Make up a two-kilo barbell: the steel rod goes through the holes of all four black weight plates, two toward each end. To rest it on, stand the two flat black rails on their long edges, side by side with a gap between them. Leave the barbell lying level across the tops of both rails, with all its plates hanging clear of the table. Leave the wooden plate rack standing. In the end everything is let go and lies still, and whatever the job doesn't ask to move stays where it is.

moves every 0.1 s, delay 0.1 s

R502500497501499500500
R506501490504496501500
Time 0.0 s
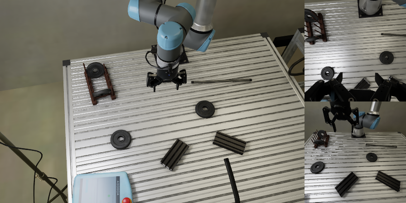C557 R517728406499600504600500508088

R515503479508490502500
R526507465513484504500
R540513451517477506500
R556521438521471508500
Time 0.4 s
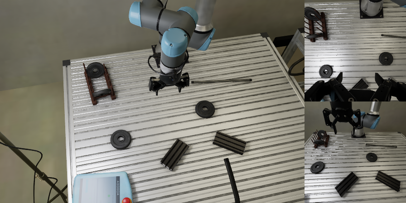C557 R520729402498599510599501515088

R574532430524466511500
R593543426526461513500
R578537443520469511500
R591547446521467513500
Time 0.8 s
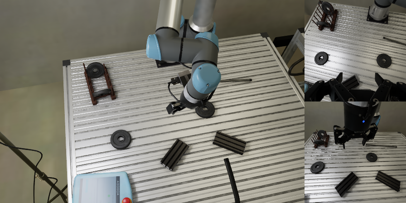C557 R535735386485595527591503541088

R604557452520465515500
R585548464516472512500
R599557469516469514500
R606564477516468515500
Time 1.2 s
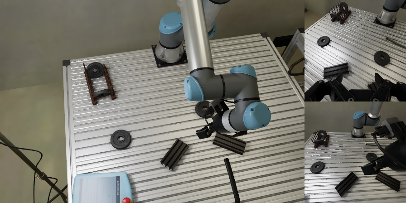C557 R557747374467587536577503564088

R586552484512474512500
R591557491512473513500
R588557498510474513500
R582554502509476512500
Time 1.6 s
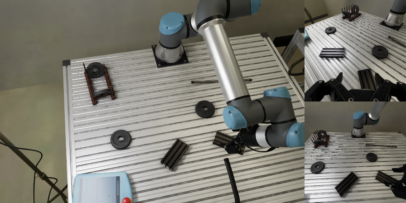C557 R579761369450579536559502581088

R567545504507480510500
R546531504505487507500
R527519503503492504500
R514510502502496502500
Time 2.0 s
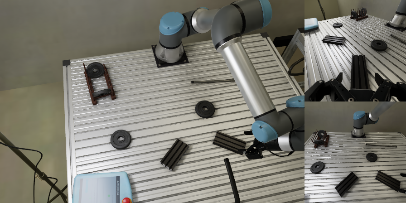C557 R596772369438572531545500590088

R507505501
R503503500
R502501500
hold
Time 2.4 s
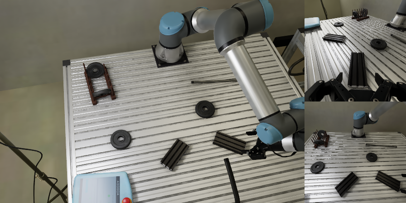C557 R598773369436571530542500591088

hold
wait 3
R497505501500500500492
R494511501500501500492
R492516502499501500492
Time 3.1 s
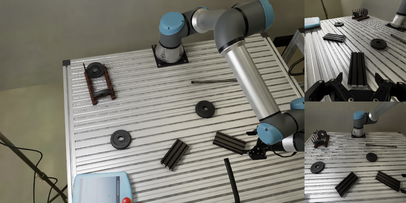C557 R598774369436571530542500591088

R490519503
R488520504
R488520504
R488518504
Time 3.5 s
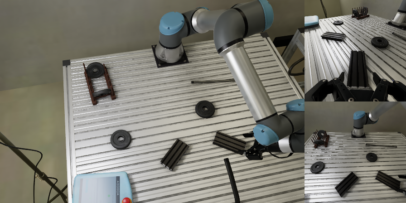C557 R597778370436571530543500590080

R488515504
R489512504
R490510503
R492507503
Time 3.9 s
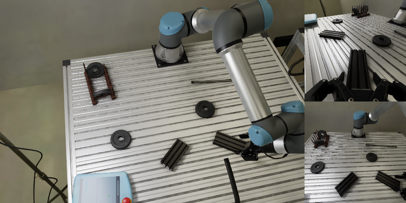C557 R594782371436571530543500590080

R494505502
R496503501500501500471
R497501501500501500471
R498500500500501500471
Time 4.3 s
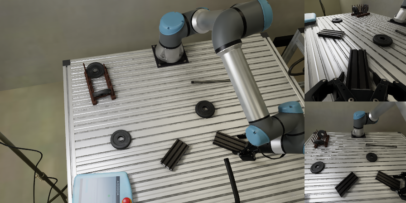C557 R593784372436571530543500590079

hold
R499500500500501500487
R500497500500501500489
R500497499500501500489
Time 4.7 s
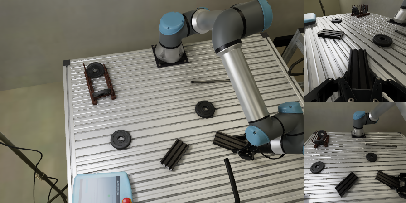C557 R592784372436570531543500590062

R500497499500500500489
R500498499
hold
hold
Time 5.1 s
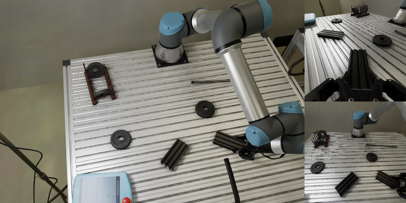C557 R592784372436570531543500590062

hold
R500492500496503493490
R501485500493505486490
R501478500490508480490
R502475500488509476490
R502474500486510474490
R502473499485510473490
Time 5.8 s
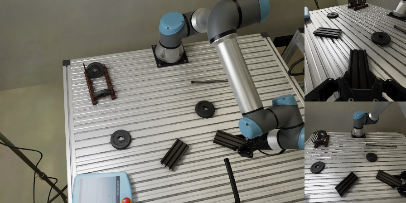C557 R593779372448581529548500588062

R502474499484510473490
R502474499483510474490
R502475499483510474490
R502476499482510474490
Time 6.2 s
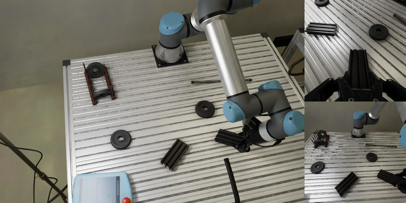C557 R593773371470593520556500583062

R502477499482510475490
R502477499481510475490
R502480499480510475490
R502482499480510476490
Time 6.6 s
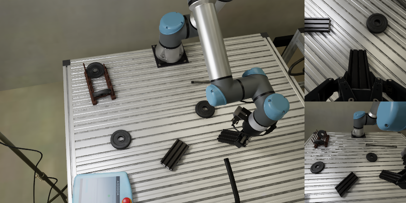C557 R594768371491599507562500578062

R502485499479510476490
R502487499479511477490
R502489499479511477490
R502490499478511477490
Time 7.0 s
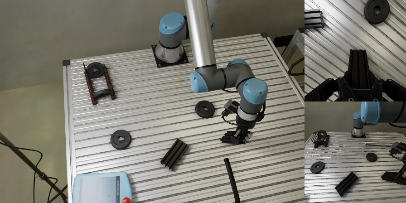C557 R594764370511599489569500572062

R502492499478510478490
R502493500477510478490
R501494500477510479490
R501496500476510479490
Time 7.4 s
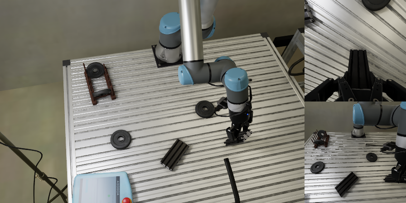C557 R595762370526592470575500566062

R501497500476510480490
R501499500476510481490
R501500501482508485490
R500501502488505490490
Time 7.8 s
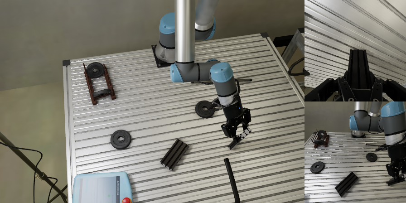C557 R595762369537578449581501559062

R500502502493503494490
R500503502497502497490
R500504502
R500504502
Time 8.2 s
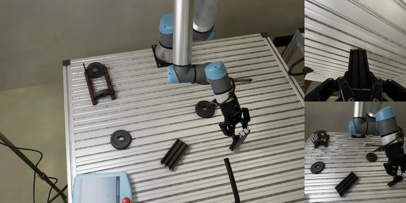C557 R595762369540571442583500556062

R500503501
R500502501
R500502501500500500519
R500502501500500500519
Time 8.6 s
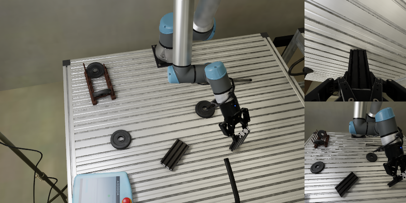C557 R595762369540571442583500556062

R500501501500500500519
R500501501500500500519
R500501501500500500508
hold
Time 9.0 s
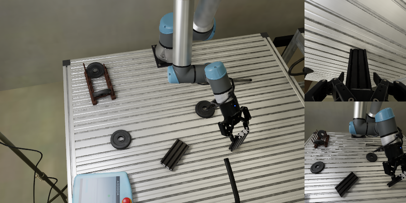C557 R595763369540571441583500556080

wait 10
R500500499500508500500
R500501498500516500500
R500501498500524500500
R500502497500529500500
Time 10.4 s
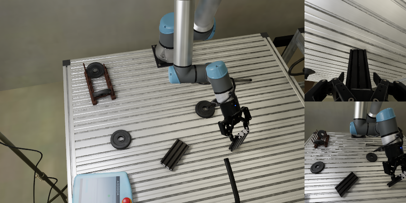C557 R595763369536571439586500551080

R500501497500532500500
R500501497499533500500
R500501497499533500500
R499501497499533500500
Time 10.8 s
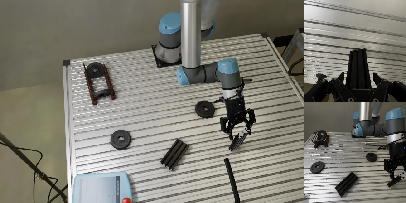C557 R594764369519571433596500528080

R499500498499533499500
R499500499499534500500
R499500500499534500500
R499499500499534500500
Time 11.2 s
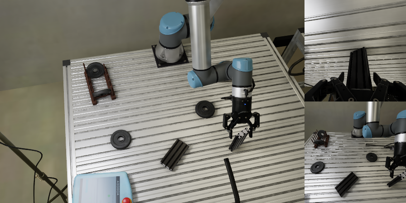C557 R594764368500571430600500500080

R499499500499534500500
R499499500499534500500
R499499501500534500500
R499499501500534500500
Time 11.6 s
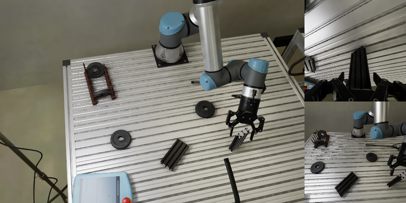C557 R593764368480571433596500471080

R499499501500533500500
R499499501499533500500
R499499501499533501474
R499499501499534501474
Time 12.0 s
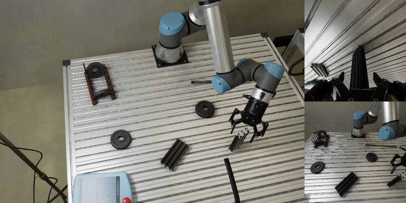C557 R593764368462571441584500446080

R499499502499534501474
R499498502500534501490
R500498502500525500460
R500498501500517500460
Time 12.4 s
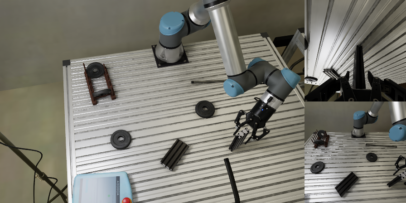C557 R593764369447571454565500424054

R500499501500509500460
R500499500500505500460
R500500500500502500472
R501500500500501500488
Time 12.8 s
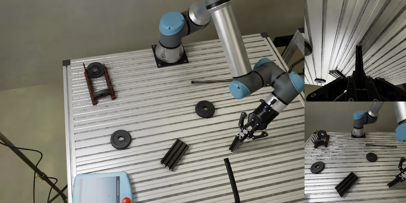C557 R592764369442571460557500418022

R501500500500500500488
R501500500500500500488
hold
hold
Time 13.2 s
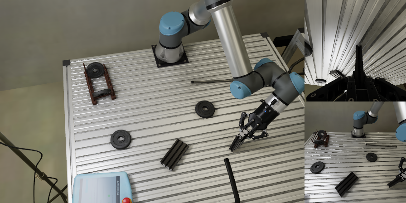C557 R593764369441571461556500417022

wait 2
R500495500
R500491500
R500482500
R500472500
R495463499506497495490
R490458498512495491490
R483454497518492486490
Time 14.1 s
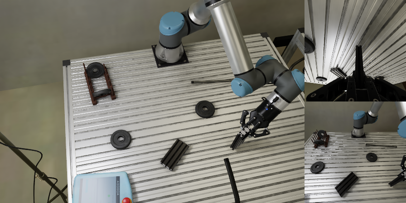C557 R593759369442572461557501418022

R478452496522491483490
R473450496525490482490
R470450495526490481490
R465449495526489481490
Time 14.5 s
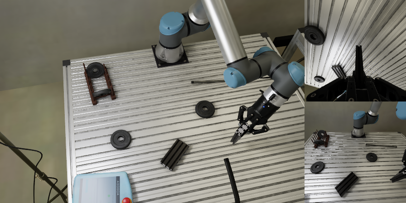C557 R588748368455585472563508423022

R461449494526489480490
R469460496519492485490
R478471497513495489490
R487482499507497494490
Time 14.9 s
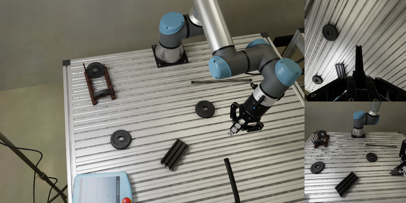C557 R580737367470595487571513430022

R493490500503499497490
R497494500
R498496500
R499497500
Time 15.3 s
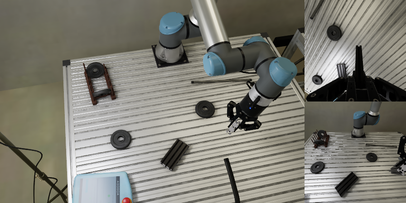C557 R577734367474596491572513432022

hold
hold
hold
hold
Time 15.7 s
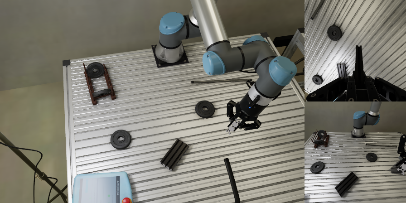C557 R577733367474596491572513432022

hold
R500505499502499499490
R497515497508496498490
R492530495517493496490
R486548493527489494490
R481562493536485489490
R476572495543483484490
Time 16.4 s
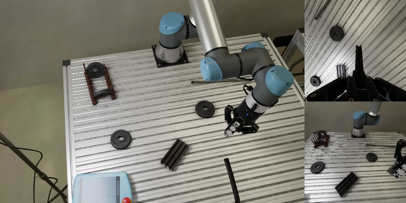C557 R576739365477597501576518438022

R473577497546482477490
R472577500547484471490
R472572502545486467490
R474564503541490464490
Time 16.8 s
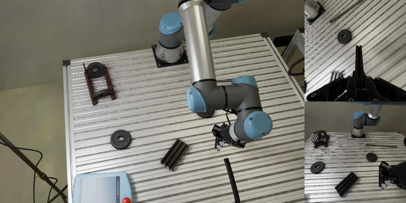C557 R570757364491594534587524458022

R477554503536493465490
R481543503529496468490
R486531502521499475490
R491520501513500483490
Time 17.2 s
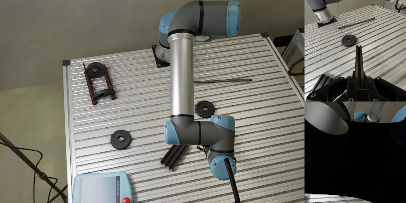C557 R564770365513578561595508470022

R495512501508500490490
R497507501504500495490
R499504501502500498490
R499503501
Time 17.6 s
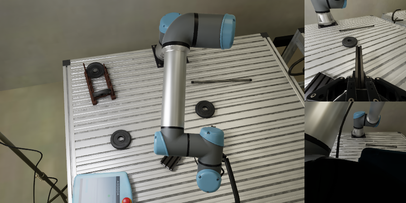C557 R562774365521571567595501470022

R500502500
R500502500
hold
hold
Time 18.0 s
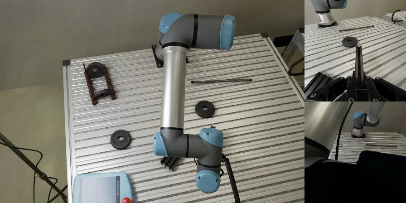C557 R562774365521571567595500470022

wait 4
R500504500
R500508500500499499490
R500510500
R500511501
R500510501
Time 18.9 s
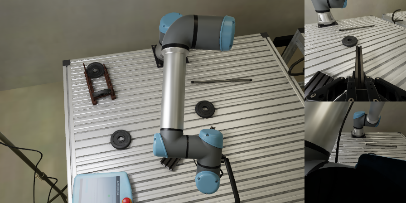C557 R562776365521571567595500470022

R500508501
R500507501
R500505501
R500504501
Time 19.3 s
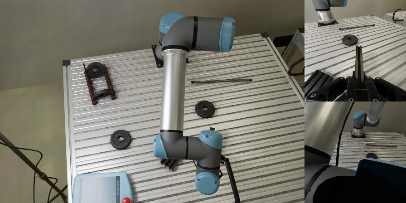C557 R562778365521571568596499471022

R500503501
R500502501500499500528
R500501501500499500528
R500501500500499500528
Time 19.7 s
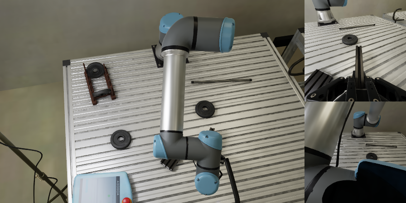C557 R562778365521571568596499471022

R500500500500499500528
R500500500500500500516
hold
hold
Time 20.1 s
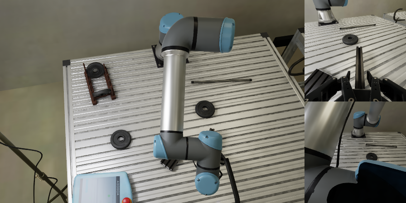C557 R562779365521570568596499471050

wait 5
R500493500
R500486500
R500469500
R500453499
R493449497500508500531
R487449495500516500531
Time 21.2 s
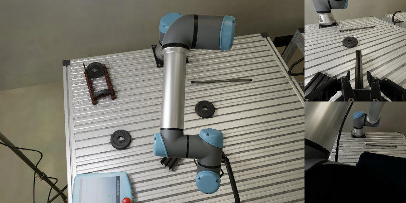C557 R562773366521570568596499471050

R487462495500516500531
R490474496500513500530
R494485498500508500514
R497492500500504500500
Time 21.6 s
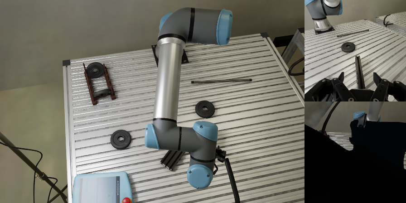C557 R560763364529570565592499460080

R498496500
R499498500
hold
hold
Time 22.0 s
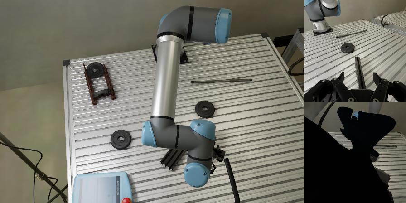C557 R559762364531570564591499458080

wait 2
R477507489500504500500
R425523469500513500500
R372539455500521501500
R382538460500520501500
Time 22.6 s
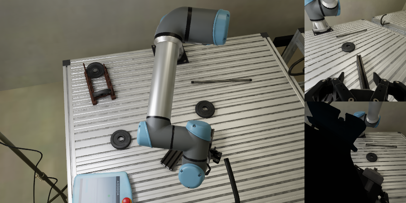C557 R553763362533570563589499454080

R409530471500515501500
R419527479500513500500
R446519487500509500500
R463513492500506500500
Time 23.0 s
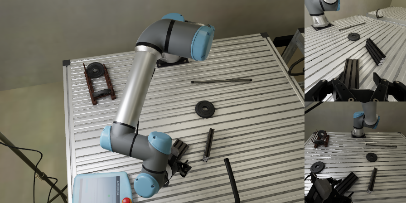C557 R527770354541571557581500441080

R478509495500503500500
R489505497
R494504498
R497503499
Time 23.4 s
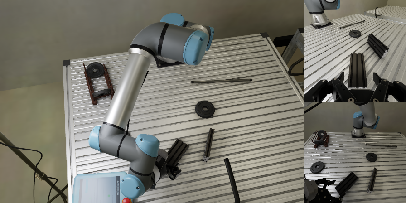C557 R521773353544571556579500438080

R499502499
hold
hold
hold
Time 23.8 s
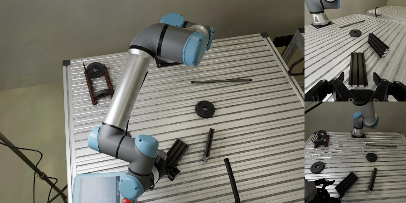C557 R520773352544571556579500438080

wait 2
R502505503
R504511505
R505516506
R506518508
R507519509
R507518509
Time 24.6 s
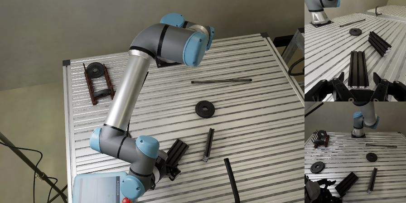C557 R521777354544571556579500439080

R507517510
R507515510
R507512509
R506510507
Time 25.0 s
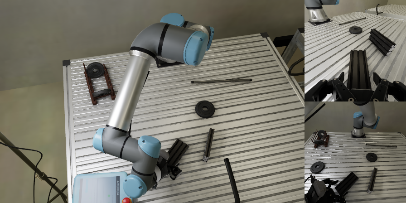C557 R522782356544570556579500439080

R505507506
R504505504
R503503503500501500470
R502501502500501500470
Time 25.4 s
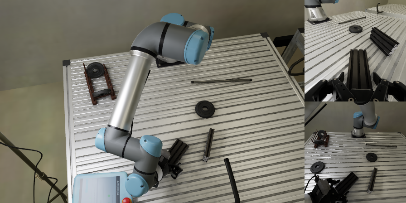C557 R524784357544570556579500439080

R501500501500501500470
hold
R500498500500500500486
R500498500500500500489
